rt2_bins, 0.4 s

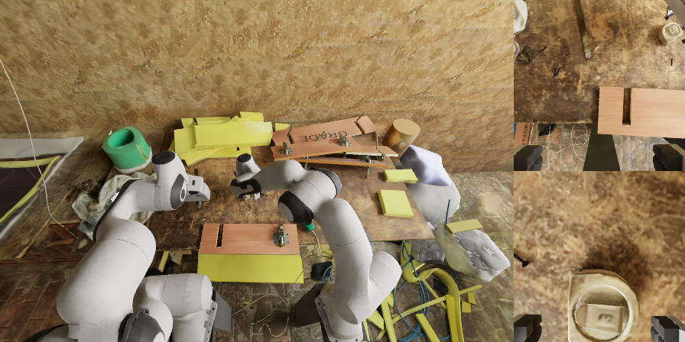R 558 70 47, -2 -1 -100, 83 56 -2, 78. L 332 308 328, 2 1 -100, 0 -100 -1, 78. Camera -117 35 1091, 62 -2 -79, -4 -100 -1

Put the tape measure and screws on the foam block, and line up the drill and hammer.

0 128 128 117 128 128 128 0 128 128 128 128 128 128 0
